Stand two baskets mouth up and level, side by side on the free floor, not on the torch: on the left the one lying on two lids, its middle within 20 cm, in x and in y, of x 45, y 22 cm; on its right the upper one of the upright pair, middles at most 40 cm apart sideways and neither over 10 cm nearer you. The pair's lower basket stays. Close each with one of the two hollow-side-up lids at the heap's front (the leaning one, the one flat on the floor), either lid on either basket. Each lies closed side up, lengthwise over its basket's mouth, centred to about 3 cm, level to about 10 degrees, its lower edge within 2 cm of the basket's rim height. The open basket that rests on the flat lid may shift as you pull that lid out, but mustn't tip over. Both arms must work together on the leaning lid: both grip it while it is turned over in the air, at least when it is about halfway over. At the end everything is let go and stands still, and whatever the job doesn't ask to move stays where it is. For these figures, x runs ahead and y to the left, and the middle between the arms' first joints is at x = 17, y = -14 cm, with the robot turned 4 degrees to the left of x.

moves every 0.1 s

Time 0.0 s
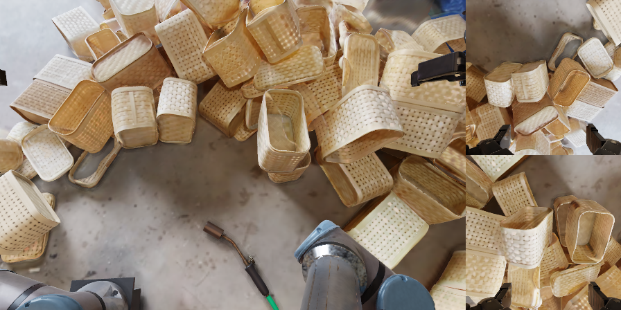C566 R591589329495588548400497497088 L398584322498585552400500496087

R499502501500500500460 L494505497500500498460
R498503501499500500460 L488510494500499496460
R496508503498500500460 L472523487500498490460
R495512505 L458535480500497484490
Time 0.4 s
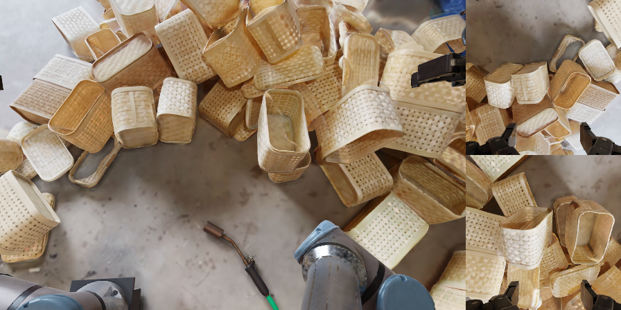C566 R591590330495588547400497497066 L395586320501586551400504495069

R491519508496500500472 L445546474501497479469
R489525511495501500487 L436554470501496476483
R485531513494501499500 L430558467501496474500
R483536515492501499500 L427560465502495473500
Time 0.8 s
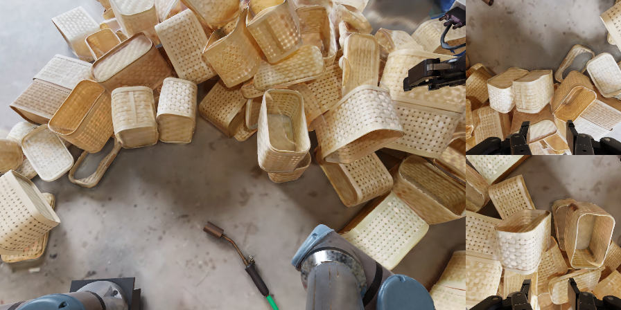C566 R588595332496590544400497497046 L381599314515585551403522492045

R481539517492501499500 L425561464502495472500
R480541518491501499500 L424561463502494472500
R480543518491501499500 L423561463502494471500
R479543518491501500500 L423561462502494471500
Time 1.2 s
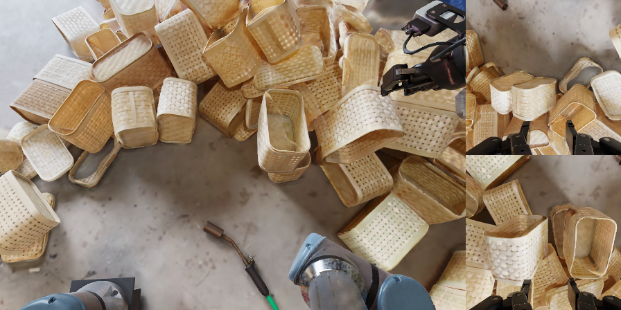C566 R584605336497593537400497498046 L363614305532579552411544488045

R479544518491501500500 L423562462502494471500
R479544518491501500500 L423561462502494471500
R479544518491500499500 L423561463502494472500
R479544518491500499500 L423562463502494472500
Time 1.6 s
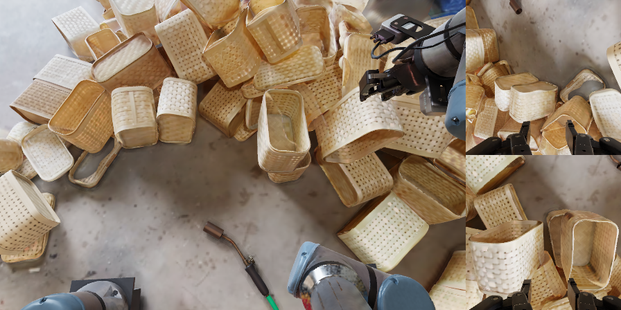C566 R579615340497595530400497499046 L345629297548569554425564485045

R479544518491500499500 L423562463502495472500
R479544519491501499500 L423562463501495472500
R478544519491501499500 L423563463501495472500
R478544518491501499500 L423563463501495472500
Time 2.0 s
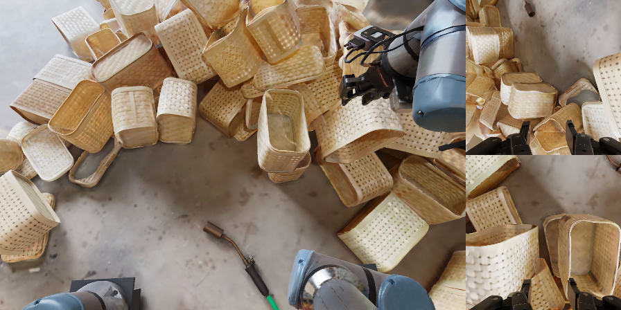C566 R574626345498597523400498500046 L327644288560556557442580482045

R478544518491501499500 L424563463501495472500
R479543518491501499500 L425564463501495472500
R479543519491501499500 L431566467502495473500
R479542519491501500500 L438567470503496474500
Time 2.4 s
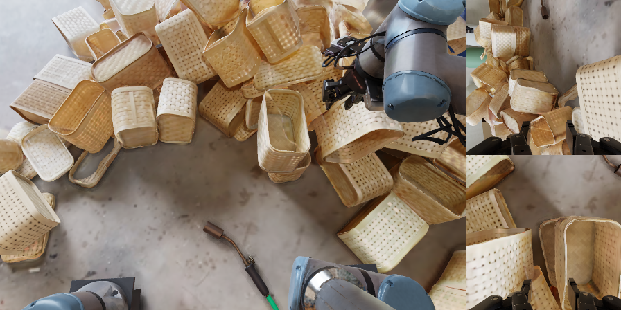C566 R569636349498599515400498501046 L309659280569541560463591481045

R479542519491501500500 L450571477505496475500
R479542519491501500500 L461573482506497477500
R480540518492501499500 L475577490508498479500
R482538517493500499500 L487580496510498481500
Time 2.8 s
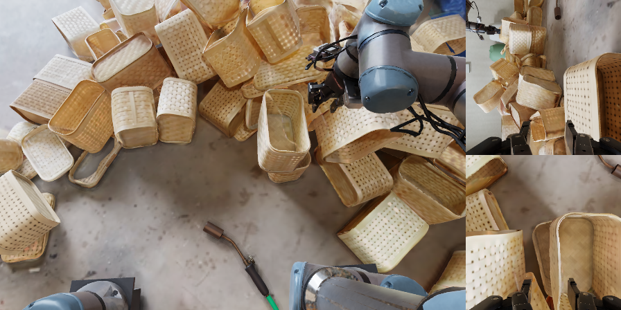C566 R564646353498600508400498502046 L299676275574523563482597485045

R484533514494500499500 L496580501511499483500
R486528513495500499500 L502579504511499485500
R490521510496500500500 L504566505510499488500
R492515507497500500500 L505554504508499490500
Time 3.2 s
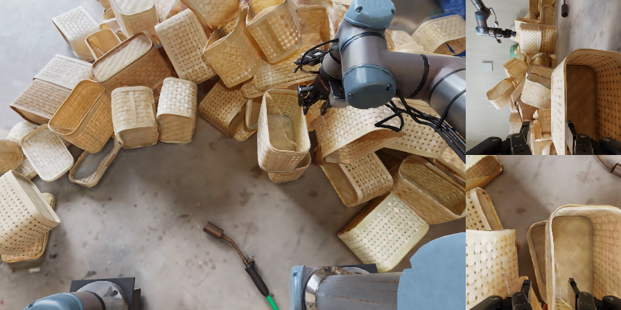C566 R560653356499600503400499502046 L298694276576508565495600493045

R495509505 L504536503505500494500
R497505503 L503522503503500496500
R498503502 L502512502
R499501502 L501506501
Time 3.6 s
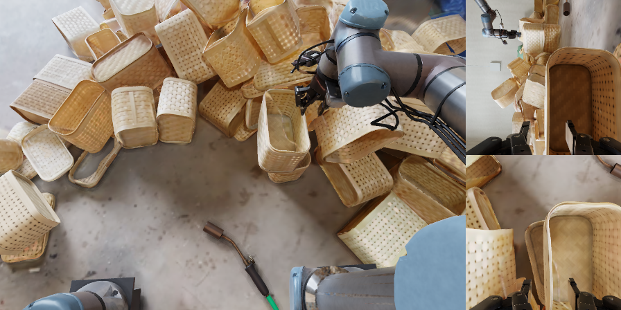C566 R559655357499600502400499502046 L299701276576503565499600496045

L500503501
hold
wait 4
R500506500 L503500503
R500511500 L506500505
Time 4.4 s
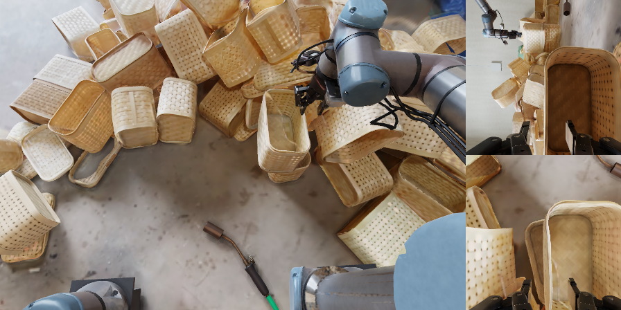C566 R559655358499600502400499502046 L299701277576502565500600497045

R500526499 L514500513
R500539498499500499500 L522500520499500501500
R500547498 L529498527
R499551498 L534498532498500502500
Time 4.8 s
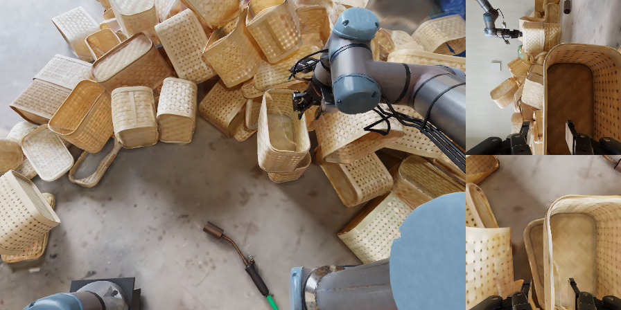C566 R559663358499600502400499502046 L304702281576503565500600496045

R499543498 L534498531
R499534498 L532498529
R500522498 L525499523
R500514499 L519499517
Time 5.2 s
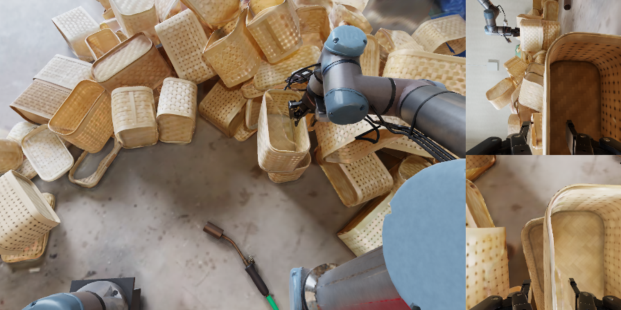C566 R559672357500600501400500502046 L311702288576504565499600495045

R500508499 L512499511
R500504499 L507499506
R500502499 L504498503
R500501499 L502498501
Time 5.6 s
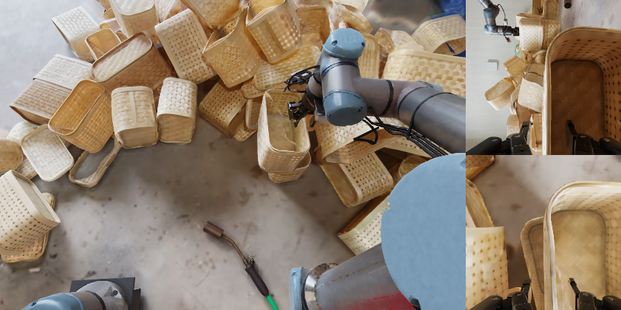C566 R559673358500600501400500502046 L314702290576504565499600495045

hold
hold
hold
hold
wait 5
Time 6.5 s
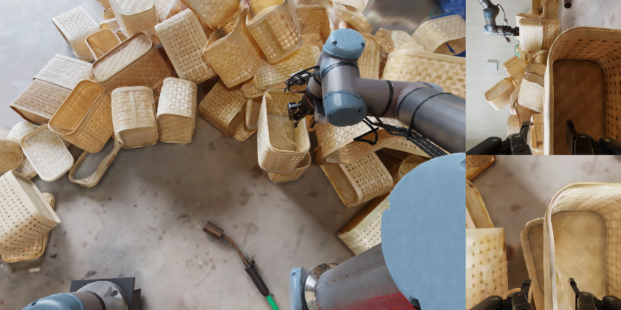C566 R559673357500600501400500502046 L314701290576505565498600495045

R500500500501500500460 L500500500500499500460
R500501500501500500460 L500500500500499500460
R500501500501500500460 L500500501500499500460
hold
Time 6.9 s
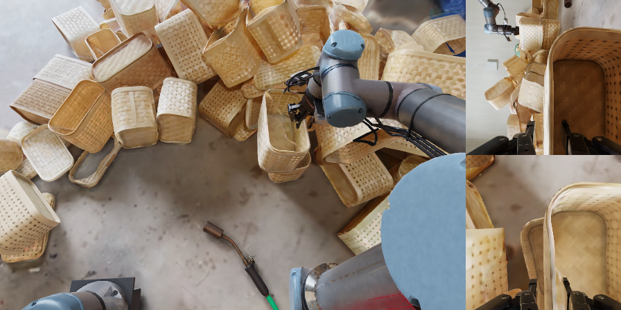C566 R559674357500600501400500502024 L314701290575505566498600495026

R500500501500500500470 L500501501500500500466
R500499501500500500484 L500501501500500500481
R500499501500500500495 L500501501500500500494
R500499501500500500495 L500501501500500500495
R500496500500500500495 L500495500500500500495
R500492500 L500489499
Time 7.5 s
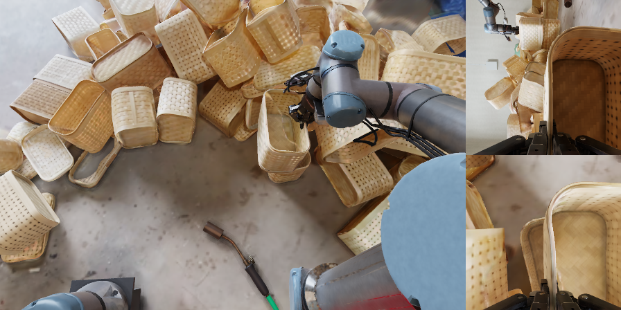C566 R559674357500600501400500502006 L314701290575505566498600495005

R500482498 L499473497
R500472497 L498459495
R498463496 L507449497498501503495
R496456494 L515444500496501506495
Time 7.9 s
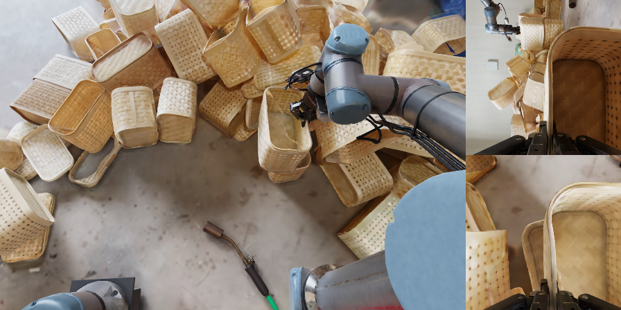C566 R559668356500600501400500502006 L314693289575506566497600495005

R487458492500497500495 L535447509491502511495
R478462490500495500495 L553452517488503516495
R463472488500492500495 L570457526484504521495
R450481486500490500495 L582461532481504524495
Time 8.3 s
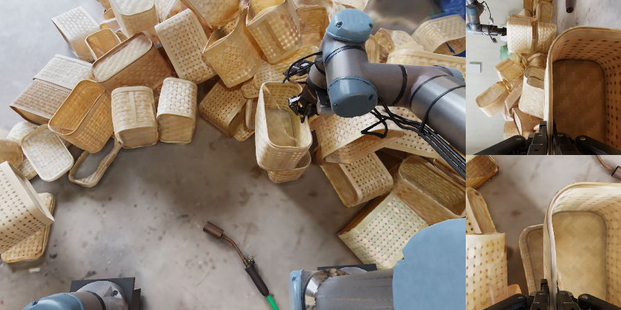C566 R554660354500600501400500498006 L324681293575521562485598485005

R438491485500488500495 L590464535480504527495
R429498483500486500495 L595466536479504528495
R423503482500485500495 L596468537479504529495
R420506482500485500495 L597470537479504529495
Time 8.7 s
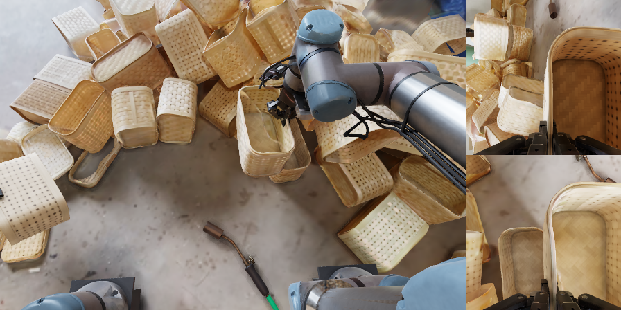C566 R538659350500600500401500487006 L346673301570548553463588470005

R418507482500484500495 L596476537479504528495
R417508482500484500495 L596481536480504528495
R418509482500484500495 L595490536481504527495
R419511482500484500495 L594498535481504527495
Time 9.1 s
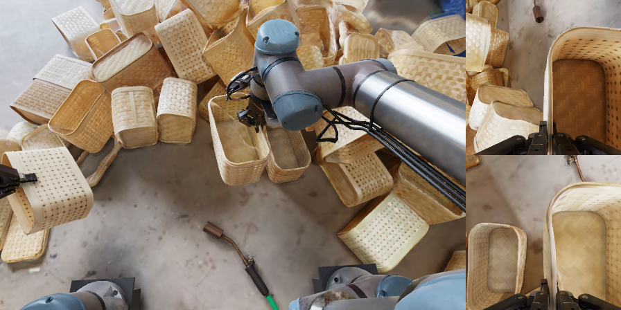C566 R518661345500600500403500474006 L370668310558572539443570457005

R425519484500485500495 L594509535482504526495
R431526485500486500495 L594517535482503526495
R441538489500487500495 L593527534483503525495
R449548492500488500495 L593534534483503525495
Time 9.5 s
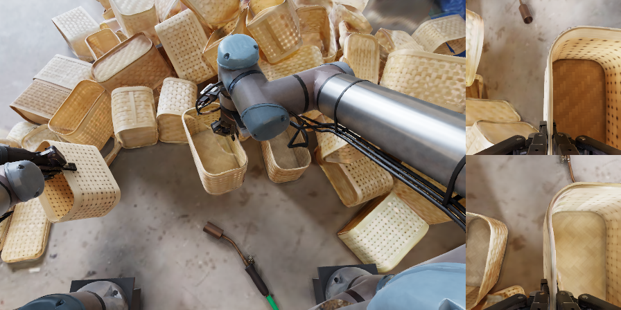C566 R503665342500600500407500464006 L389671318544586526429551451005

R459559495500489500495 L593539534483504524495
R467567497500490500495 L594542534483504524495
R475569498500492500495 L594544533483504524495
R481570499500493500495 L594544534483504524495
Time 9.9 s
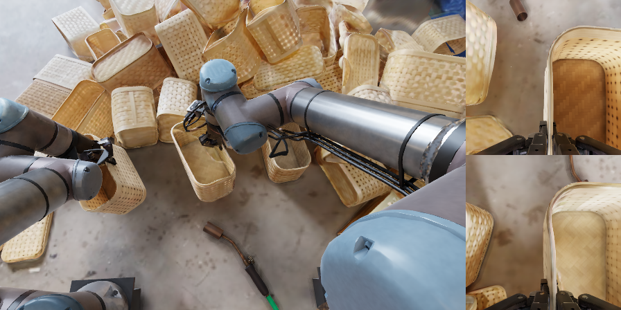C566 R493681341500600500411500455006 L414681327524597509419525447005

R487565499500495500495 L586547530485504522495
R491560499500496500495 L578549526486504520495
R494554499 L560552519489503515495
R497548500 L543555513492502511495
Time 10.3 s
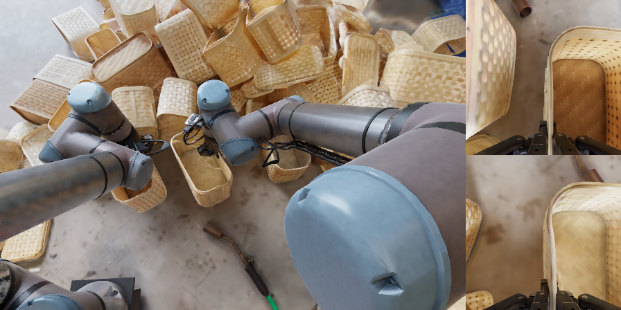C566 R491696341500600500412500452006 L433693334508600497415505448005

R498540500 L527555508495501507495
R499534500 L515553505497501504495
R499526500 L508544502
R500520500 L504535501
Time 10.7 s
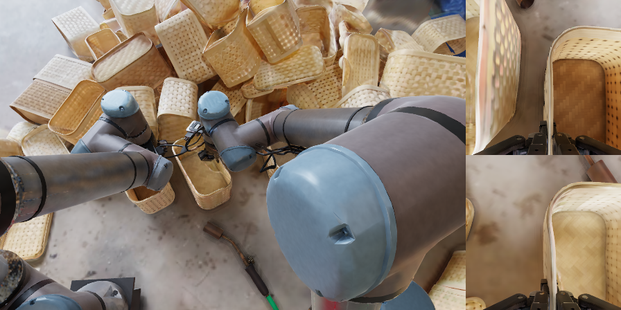C566 R491704341500600500412500452006 L437704336504600494415500448005

R500514500 L502525500
R500509500 L501518499
R500506500 L500512499
R500503500 L500507499
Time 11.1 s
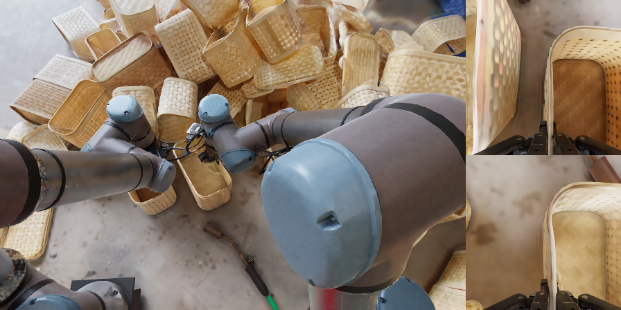C566 R491707341500600500412500452006 L438709336504600493414500448005

R500502500 L500504499
L500503499
L500502499
L500502499
L500501499
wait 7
R499499500500500500540 L500500499500500500525
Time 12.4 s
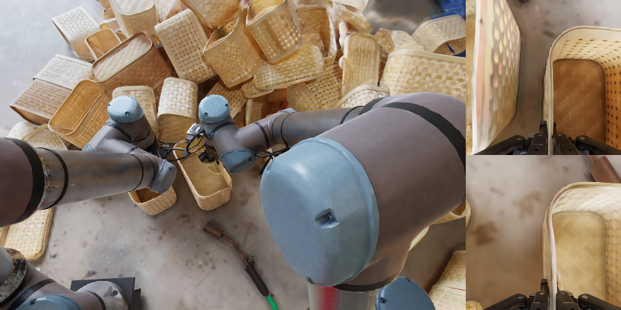C566 R491708341500600500412500452006 L438710336503600493414499448005

R499499500500500500540 L500499499500500500525
R500494500500500500540 L500492500500500500525
R500490500500500500540 L500485500501500500525
R500477500500500500527 L500465501501500500516
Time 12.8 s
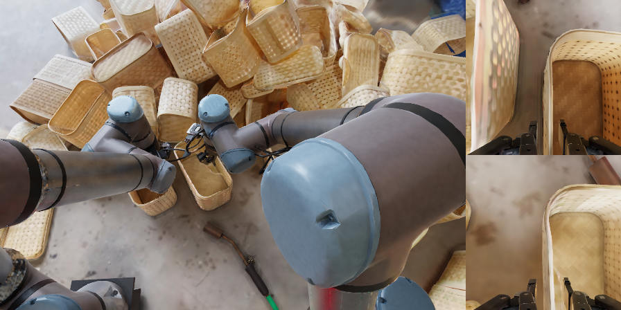C566 R491707341500600500413500452040 L438709335503600493414499449029

R500465500500500500512 L500448501
R500452500 L497436501501498499500
R500443499 L494428501502497499500
R499439496498501502500 L482433500505492499500
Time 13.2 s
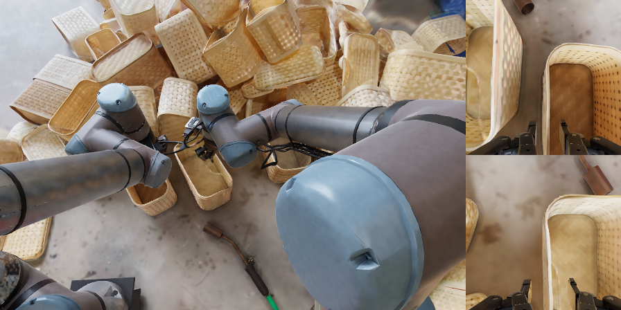C566 R490697341500600500413500452046 L437696335503600494415500448030

R498439492497501503500 L470440499507487498500
R495445484494502506500 L452455497511480498500
R493450477491502509500 L436469495514474497500
R490460466487503513500 L423482494517468497500
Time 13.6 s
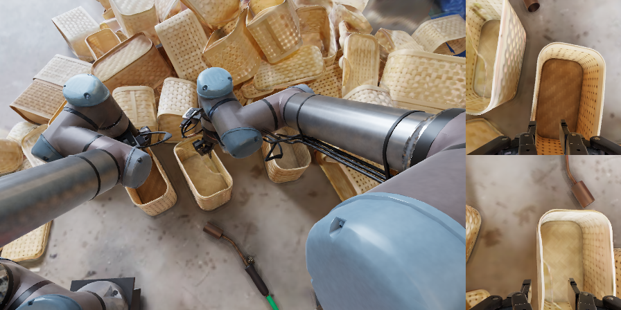C566 R489684338496600495412494453046 L427684335505600502423505436030

R487467458484503516500 L414490494519464496500
R485475450481504519500 L409495493520462496500
R484481443478505522500 L406498493521461496500
R482484441477505523500 L404499492521461496500
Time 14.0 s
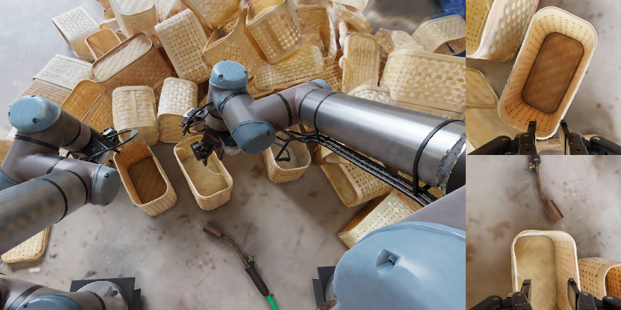C566 R486677326481596481413474458046 L406683333505598519446519418030

R481486440477506524500 L403499492521460496500
R480485442477507525500 L402499491521460496500
R479483445477507526500 L402500491521460496500
R478481450478508526500 L406504491521460497500
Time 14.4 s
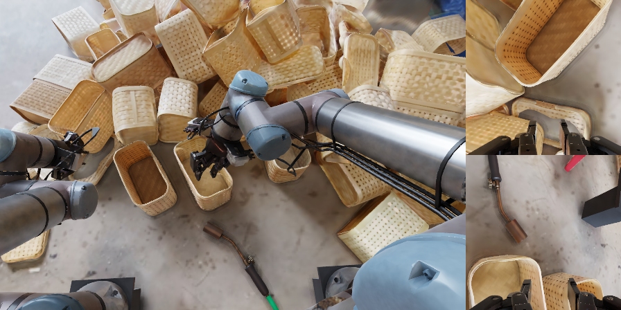C566 R481674312461585465419450469046 L383683332499593537476535410030

R477479455479509527500 L410507491521461497500
R476476461480510527500 L419516491520461497500
R475474465481511527500 L428523491520462497500
R475472471482512528500 L441534491520462496500
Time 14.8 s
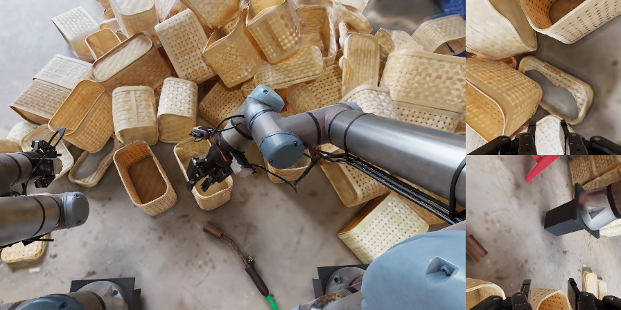C566 R476670303443569456429431483046 L365686330488587548502549413030

R474470475483513528500 L451543491520463496500
R473469479484514528500 L464554492520464496500
R473468481484514528500 L474563492519465497500
R474469484485514526500 L482568492518466497500
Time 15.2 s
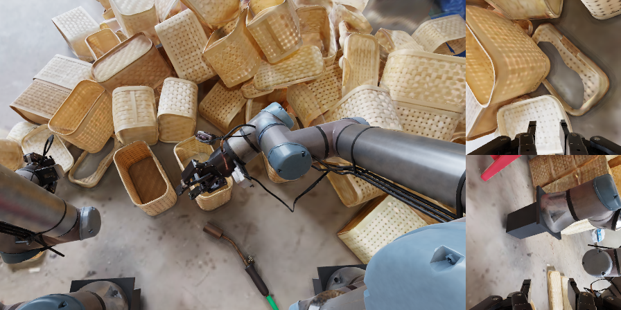C566 R469662297423545455449414503046 L353699329473578557531563429030

R476470486486513525500 L488570492518467497500
R481476489488511520500 L492560493515472497500
R486482492491509516500 L494549494513478498500
R491488495494506510500 L496532496509485498500
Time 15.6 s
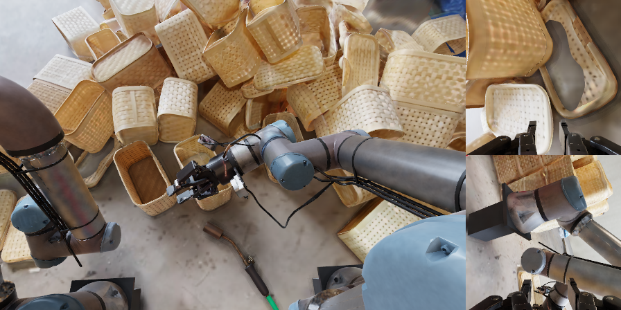C566 R464656294412525459466407516046 L351714327461571558548570447030

R495493497496504506500 L498519498505491499500
R497496498498502503500 L499510499503495499500
R499498498 L499504500
hold
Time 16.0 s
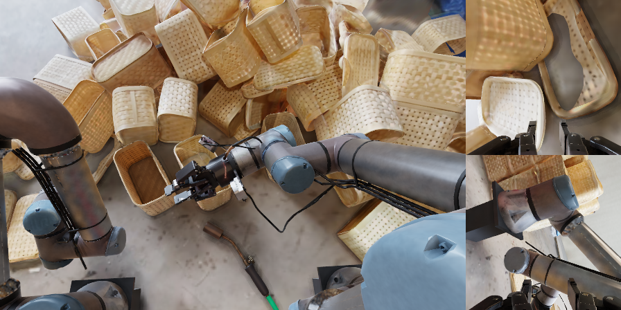C566 R463654293410521461470407519046 L351718326458570558551571452030

hold
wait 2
R497498499499501502500
R492491499498503506500
R484483499496506512500
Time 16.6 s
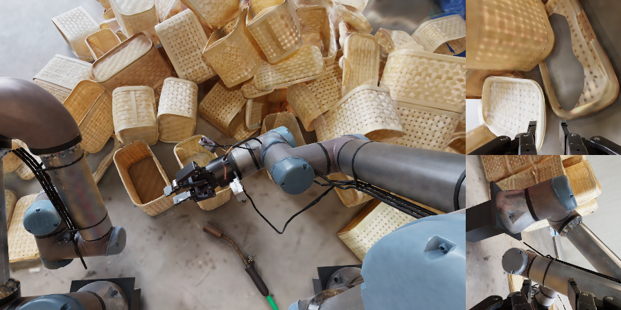C566 R462654293410519462472406520046 L351718327458570558552571452030

R478474500494510518500
R475467502492514523500
R476463505491517525500
R480464508491519525500
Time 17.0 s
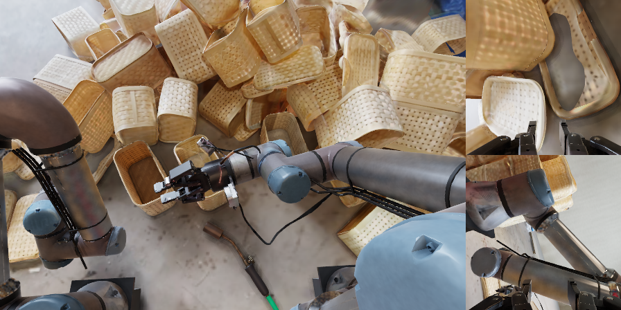C566 R457646293404501471490404527046 L350718327458570558552571452030

R486468510492518522500
R491476509494514517500
R496484507496510511500
R498491504497506507500
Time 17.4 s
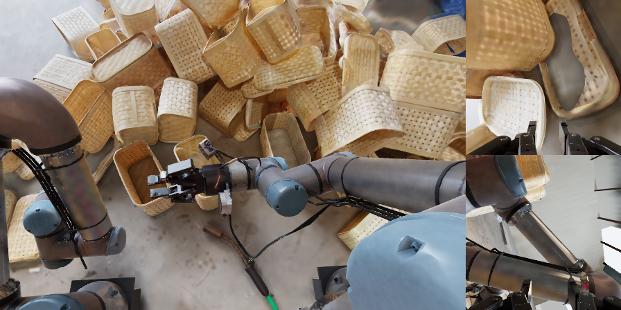C566 R454640295403485483509406532046 L351718327458570558552571452030

R499496502498503504500
R500498501
hold
hold
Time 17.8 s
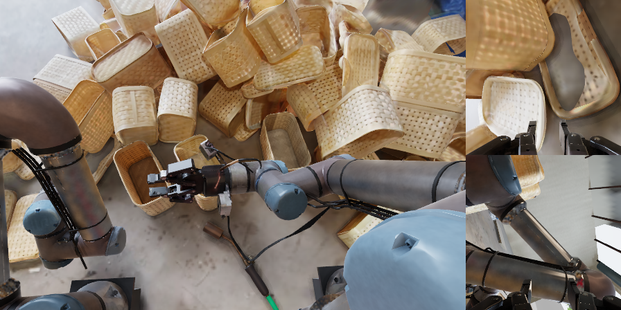C566 R454639296403482485512406533046 L351718327458570558552571452030

hold
hold
hold
L498503503501500501500
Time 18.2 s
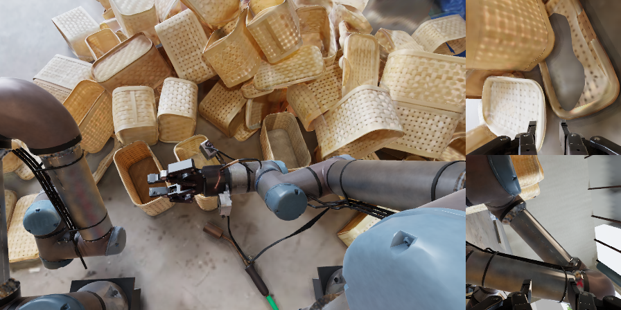C566 R454639296403482485512407534046 L351718327458570558552571452030

L496506506
L490513515504500504500
L485519523506499505500
L481523527507499506500
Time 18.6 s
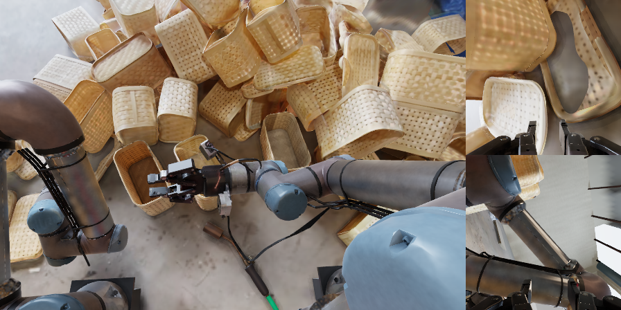C566 R454639296403482485512407534046 L349720329457568559550573453030

L479525529507499506500
L482521524505499504500
L486516519503499503500
L491510512
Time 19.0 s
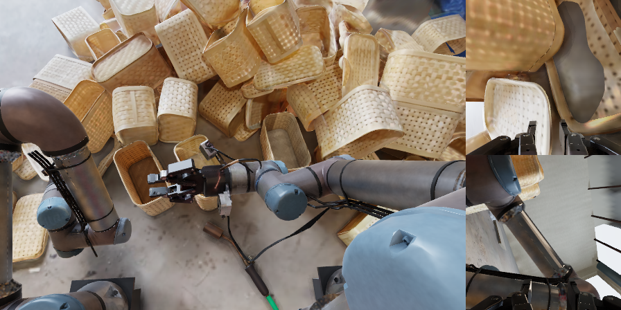C566 R454639296403482485512407534046 L345725336453563562547577458030

L494506507
L497504504
L498502502
L498501501
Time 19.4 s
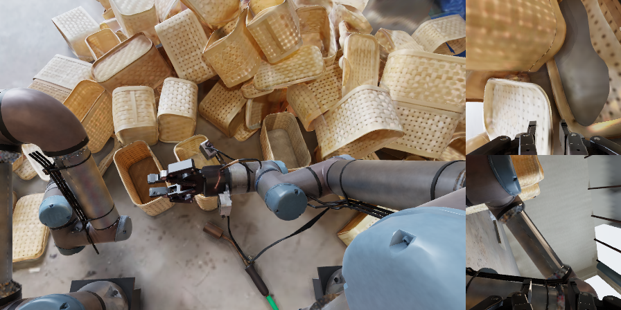C566 R454639296403482485512407534046 L344727337453562562547578458030

hold
hold
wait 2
L500500500500500500470
L500500500500500500470
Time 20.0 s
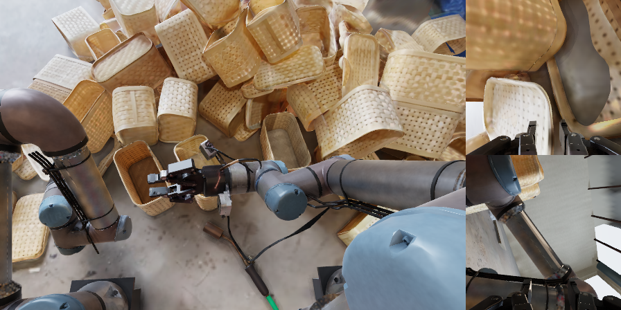C566 R454639296403482485512407534046 L343727337452562562547578458030

L500501500500500500470
hold
L500501501500500500481
L500501500500500500495
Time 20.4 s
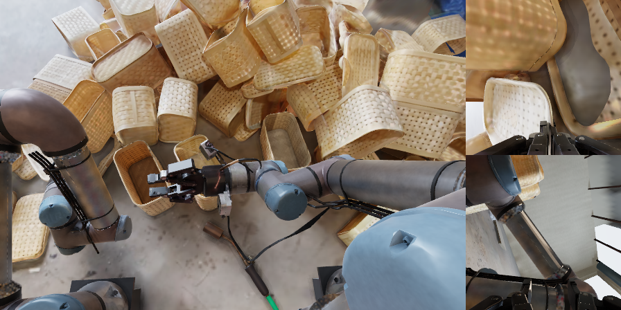C566 R454639296403482485512407534046 L343727337452562562547578458004

hold
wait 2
R499500500500501500504 L501496498
R499500501 L502492496
R499499502499502501500 L505481490
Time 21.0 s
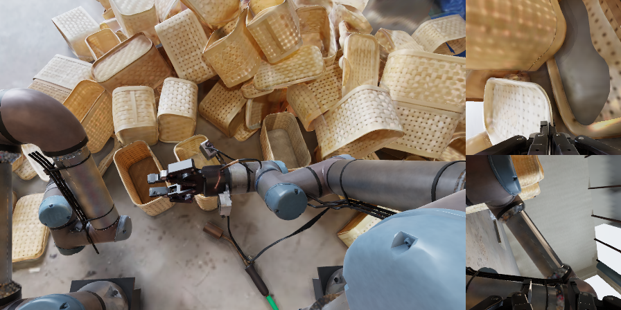C566 R454639296403482486512407534048 L344726337452562562547578458003

R498497502498503503500 L508470486
R497496503497505504500 L510458483
R496495504496506505500 L511449481500501499497
R496496505495507506500 L509437482499501498498
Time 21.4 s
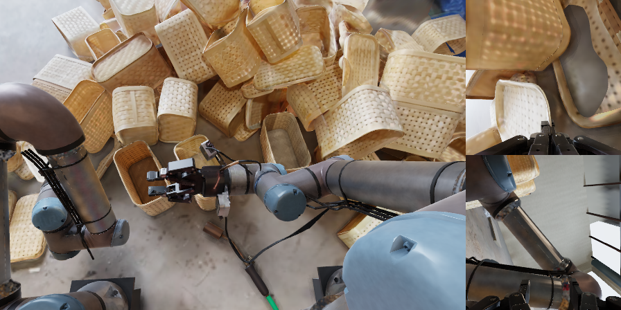C566 R453638297403479489516408535050 L345718333453563562547577458001

R496496505495508507500 L506427484497502497498
R497496506494508507500 L503415487495502496498
R497497506494508507500 L499406489494503496499
R498498507494509506500 L497401490493503495499
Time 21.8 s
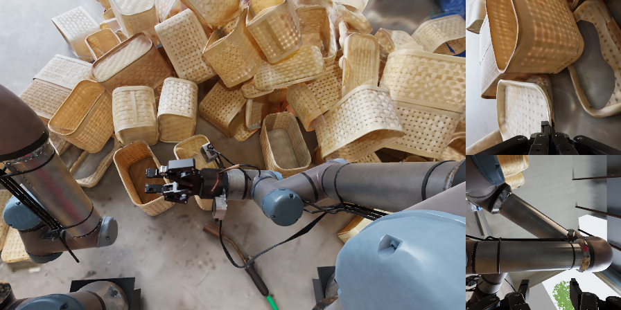C566 R452636298404473497524410537050 L346699330456566560549574454001

R498499507494509506500 L496398491492504495498
R499500508494510506500 L499401491492507494499
R499501508494510505500 L501405492492510494499
R500502509494510505500 L507413492491514494499
